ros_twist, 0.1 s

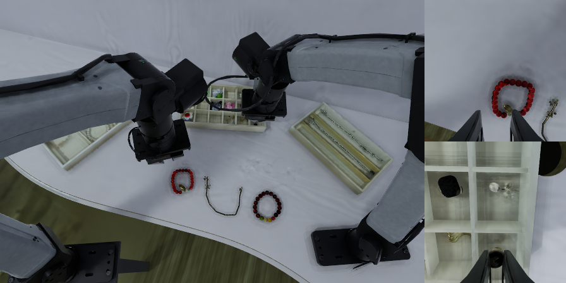R 321 -129 37, 14 -2 -99, -10 -100 1, 12. L 201 99 83, -1 0 -100, 21 -98 0, 24. Camera -22 31 593, 45 -6 -89, -6 -100 3

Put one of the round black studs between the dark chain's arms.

right_twist: {linear: {x: -0.120, y: 0.069, z: 0.014}, angular: {x: 0.03, y: -0.05, z: 0.06}}
right_gripper: {position: 0.006}
left_twist: {linear: {x: 0.041, y: 0.131, z: 0.049}, angular: {x: 0.00, y: 0.00, z: 0.00}}
left_gripper: {position: 0.025}
